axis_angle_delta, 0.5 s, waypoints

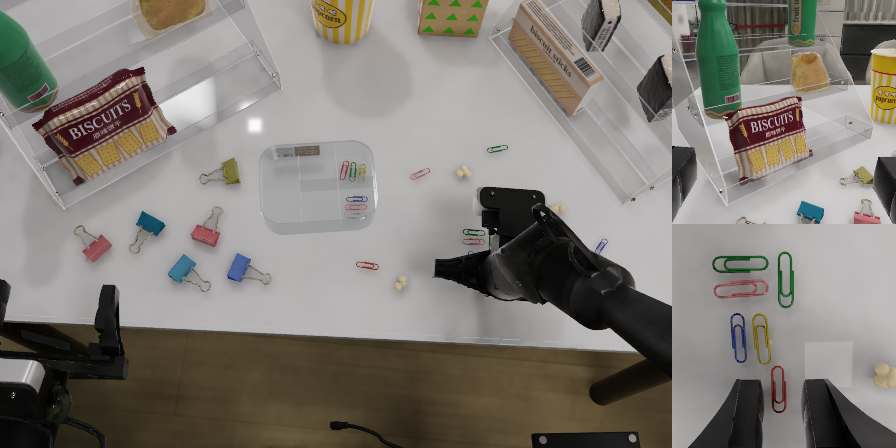R 259 -177 26, 20 -1 -98, -6 -100 0, 17. L 180 289 178, 100 -1 -3, -1 -100 -6, 90. Camera 7 6 850, 36 1 -93, 4 -100 0

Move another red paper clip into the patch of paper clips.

right position: 3.2 -5.8 2.6; rotation: 0.01 -0.02 -1.00 21.7; gripper: 1.9
left position: 0.0 0.0 0.0
